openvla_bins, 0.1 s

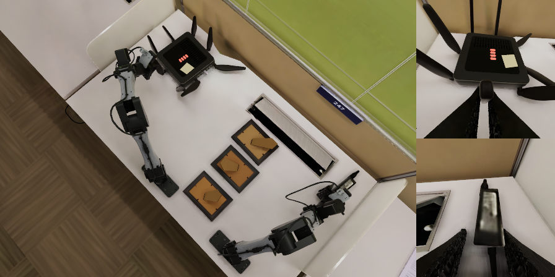R 599 246 1359, 66 -39 64, 62 76 -18, 61. L -250 -359 1416, 65 -36 67, 65 71 -26, 14. Camera 1384, 0 -26 -97

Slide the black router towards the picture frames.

115 119 112 126 124 118 163 124 138 126 128 127 123 0
